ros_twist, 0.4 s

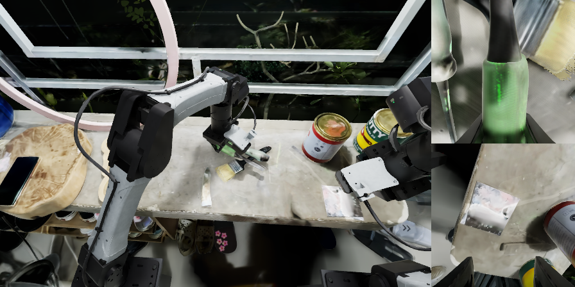R 197 -259 194, 16 4 -99, 90 40 17, 47. L 370 64 45, -8 2 -100, -86 51 8, 29. Camera -17 33 629, 56 7 -83, 6 -100 -4

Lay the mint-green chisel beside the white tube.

right_twist: {linear: {x: 0.000, y: 0.000, z: 0.000}, angular: {x: 0.00, y: 0.00, z: 0.00}}
right_gripper: {position: 0.048}
left_twist: {linear: {x: -0.038, y: 0.023, z: 0.047}, angular: {x: 0.03, y: -0.01, z: 0.71}}
left_gripper: {position: 0.000}
